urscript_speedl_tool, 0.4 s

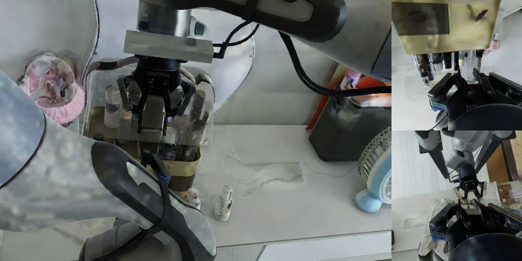R 13 486 534, 4 92 -39, -100 1 -6, 41. L -27 553 548, -23 -7 97, -97 -3 -24, 42. Camera 751, 13 66 74, 98 -19 0

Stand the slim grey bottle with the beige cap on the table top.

speedl(in_tool([0.000, 0.000, 0.000, 0.00, 0.00, 0.00]), a=5) # right
rq_move(254) # right
speedl(in_tool([-0.001, 0.000, 0.013, 0.00, 0.00, 0.01]), a=5) # left
rq_move(132) # left
